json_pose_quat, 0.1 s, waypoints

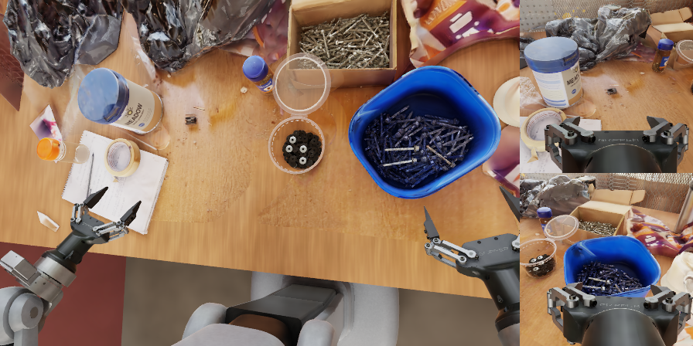R 303 -325 167, 78 25 -58, 32 -95 2, 102. L 290 329 156, 76 -24 -60, -28 -96 3, 102. Camera 295 -206 732, 7 34 -94, 3 -94 -34
{"right": {"position": [0.303, -0.325, 0.167], "rotation": [0.067, -0.877, -0.146, -0.453], "gripper": 0.102}, "left": {"position": [0.290, 0.329, 0.156], "rotation": [0.077, 0.887, -0.118, 0.440], "gripper": 0.102}}

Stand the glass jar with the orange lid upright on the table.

{"left": {"position": [0.292, 0.338, 0.156]}}
